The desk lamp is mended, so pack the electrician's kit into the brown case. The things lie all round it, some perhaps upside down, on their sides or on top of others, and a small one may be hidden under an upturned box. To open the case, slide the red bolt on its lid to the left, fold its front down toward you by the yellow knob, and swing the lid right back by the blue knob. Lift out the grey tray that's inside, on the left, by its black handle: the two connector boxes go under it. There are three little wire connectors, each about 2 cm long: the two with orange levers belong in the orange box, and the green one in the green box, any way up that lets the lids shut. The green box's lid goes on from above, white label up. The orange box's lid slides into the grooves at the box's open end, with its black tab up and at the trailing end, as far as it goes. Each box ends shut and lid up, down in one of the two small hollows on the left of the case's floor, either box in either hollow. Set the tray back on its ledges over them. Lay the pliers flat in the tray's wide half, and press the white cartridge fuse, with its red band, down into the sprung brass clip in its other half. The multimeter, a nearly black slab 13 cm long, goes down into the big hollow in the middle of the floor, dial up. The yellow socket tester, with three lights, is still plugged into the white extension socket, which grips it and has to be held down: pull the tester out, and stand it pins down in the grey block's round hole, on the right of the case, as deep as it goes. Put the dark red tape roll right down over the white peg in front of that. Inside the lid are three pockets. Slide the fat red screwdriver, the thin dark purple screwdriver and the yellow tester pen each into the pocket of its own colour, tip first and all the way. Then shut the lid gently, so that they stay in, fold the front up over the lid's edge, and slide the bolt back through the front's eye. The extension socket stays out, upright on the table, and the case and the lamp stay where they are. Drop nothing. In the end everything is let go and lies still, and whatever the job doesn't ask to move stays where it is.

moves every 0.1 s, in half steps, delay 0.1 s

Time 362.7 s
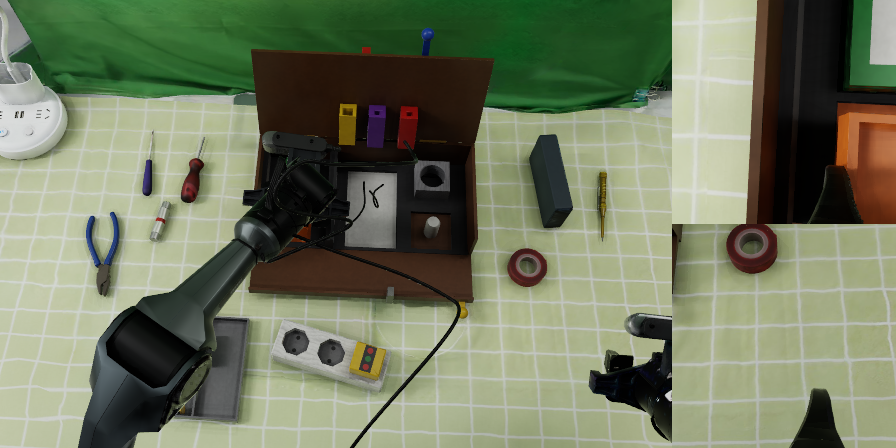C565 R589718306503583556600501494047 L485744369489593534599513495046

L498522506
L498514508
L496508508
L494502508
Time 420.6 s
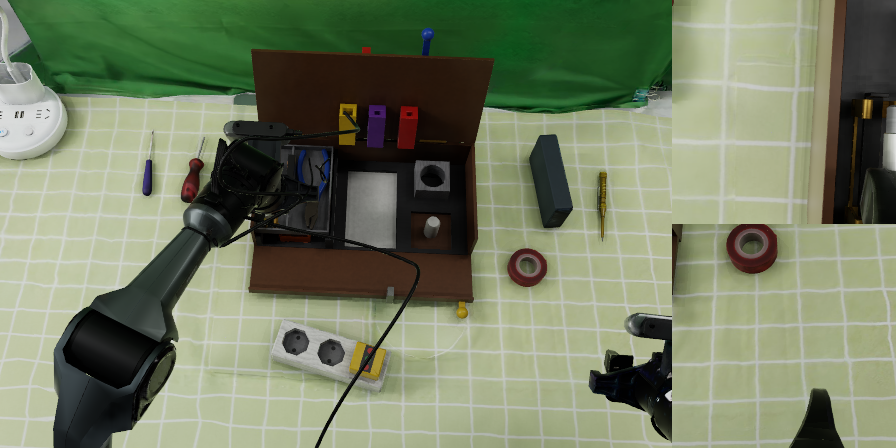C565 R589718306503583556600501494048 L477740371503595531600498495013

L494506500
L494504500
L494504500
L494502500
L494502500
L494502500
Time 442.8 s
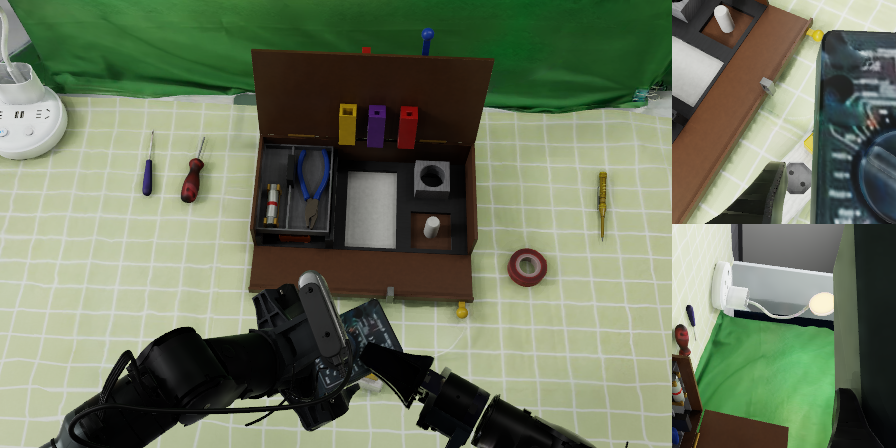C565 R508700303415503552491401490027 L501698304553579530541507409092

L508518504
L504514502
L504512500498498498468
L504512500496498498468
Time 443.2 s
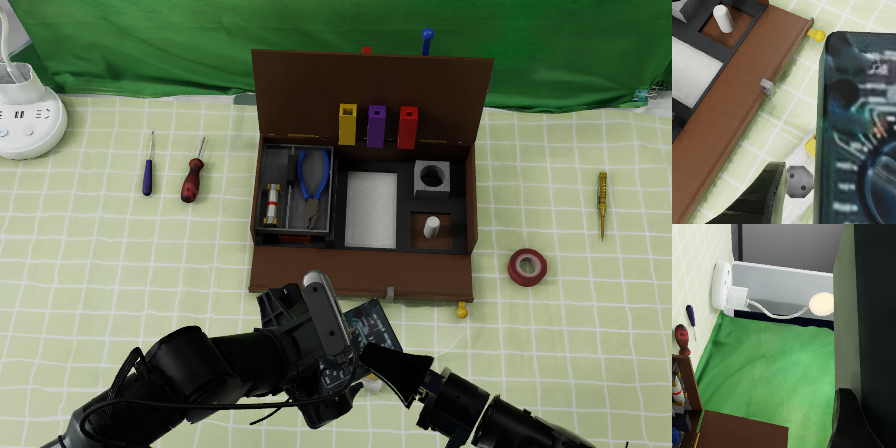C565 R508700303415502552491401490027 L502699304553579530541507409085

L504512500496498500482
L500510502498498500490
L500510502498498500490
L500508502498498500490
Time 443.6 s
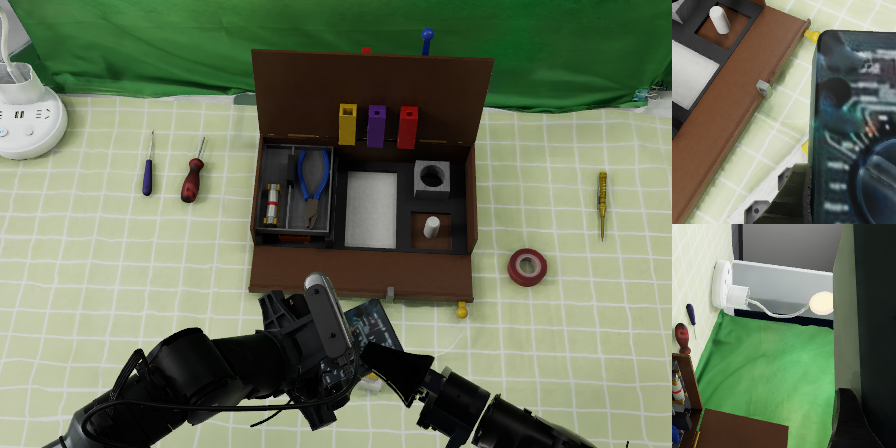C565 R509700304415503552491401490027 L502699304554579530541507409071

L500506502
L500506502
L500506502
L500504502
L500504502
L500504502
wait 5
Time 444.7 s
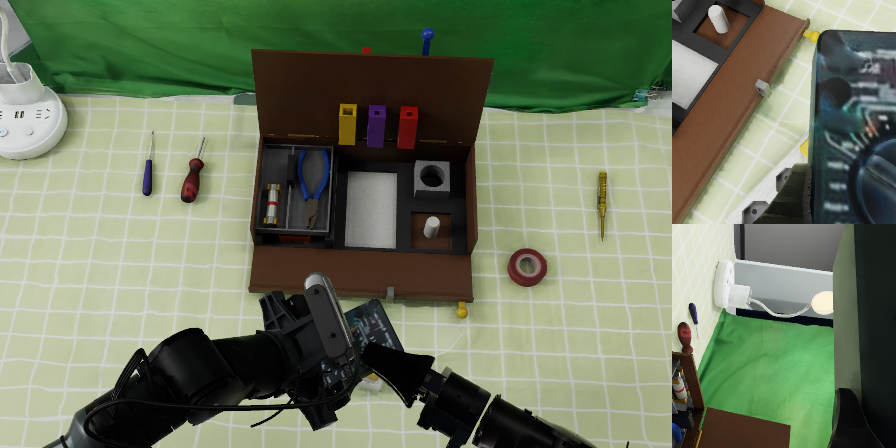C565 R509700304415503552491401491027 L503700304554579530541506409071

hold
hold
R498496498502500502514
R498498498502500502514
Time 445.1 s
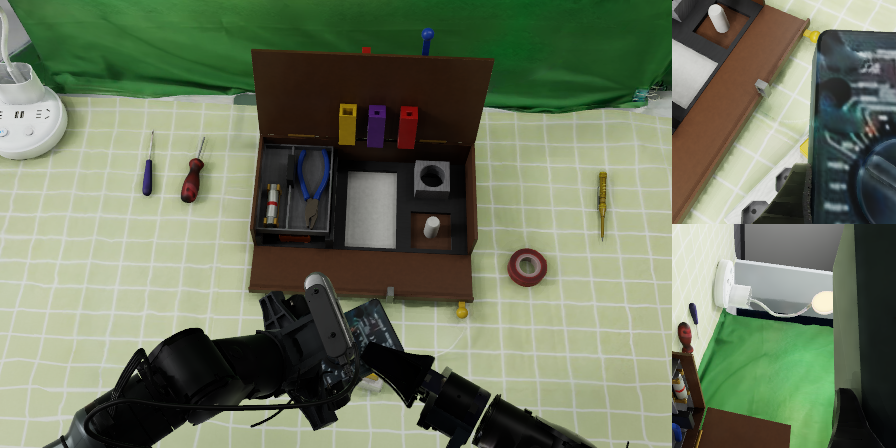C565 R509700304415503553491401491031 L503700304554579529542505409071

R498498498502500500509
R498500496 L498494498
R498500496 L498494498
R498500496 L498494498
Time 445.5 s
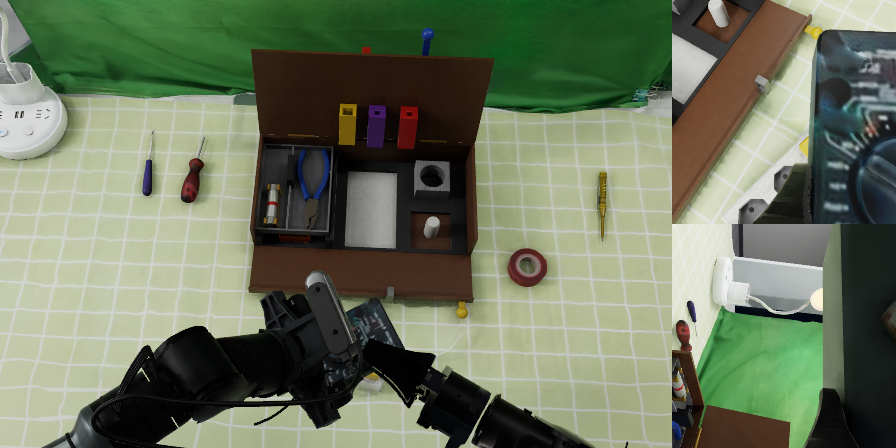C565 R509700304415503553491401491040 L503701304553579529543504410071

R513500489 L498494498
R523500483 L498494498
R531500480 L498496498
R527502482 L496498500
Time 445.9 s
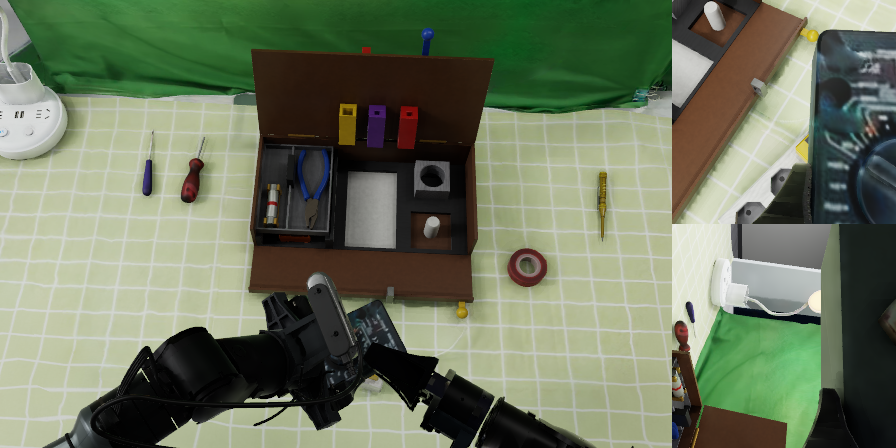C565 R510700302415502552491401489040 L503701304554579529542504409072

R525504487 L494498500
R526506491 L494500502
R526506493 L494500502
R526508493 L494500500
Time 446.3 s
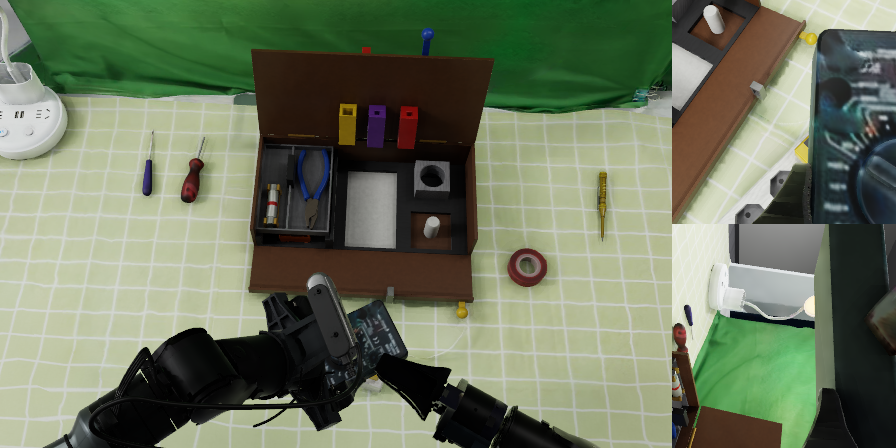C565 R513699299414501551492401488041 L503700304555578529542504409072

R526508495 L494502500
R526508495 L496502500
R522518501492506496500
R518536507488508493500 L510488497500502494490
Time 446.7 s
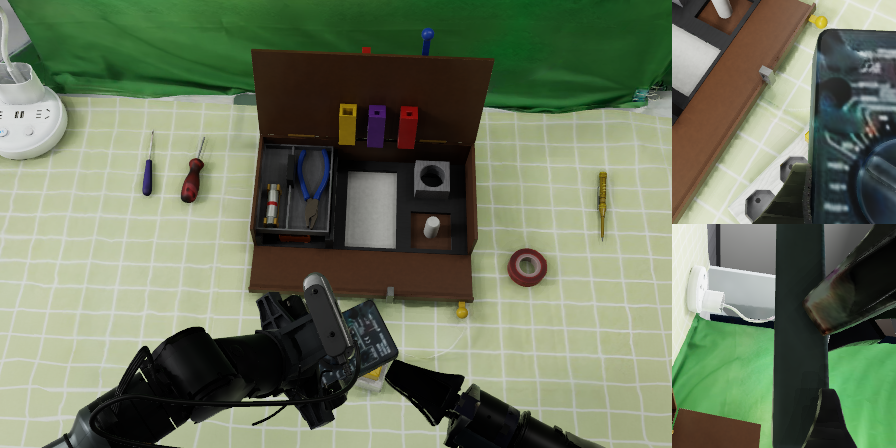C565 R515694297413495549496401484041 L501702304551581529542506409072

R515542511487508491500 L512486497502502494490
R515542511487508489500 L510488497502500494490
R515542513487510489500 L510488499500500494490
R515544513487510489500 L508488502
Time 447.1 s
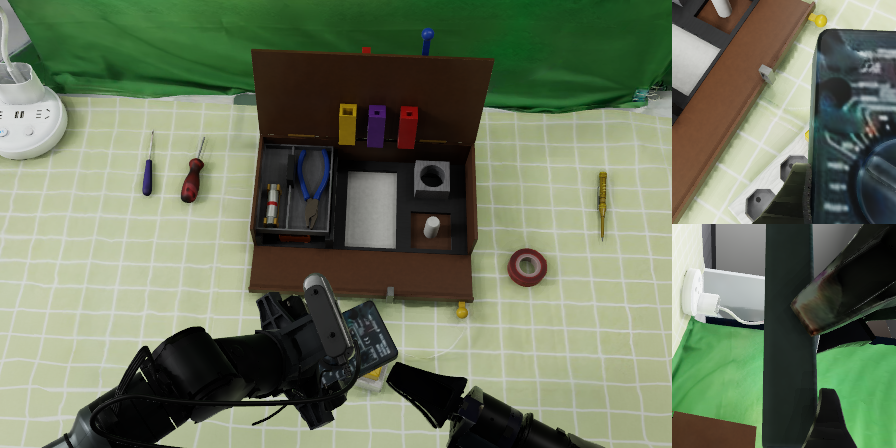C565 R515695297413495549497401485041 L501702304551581529542506409072

R513538513489508491500 L508490502
R509524510492506494500 L506492500
R504514506496504496500 L502496502
R500510504
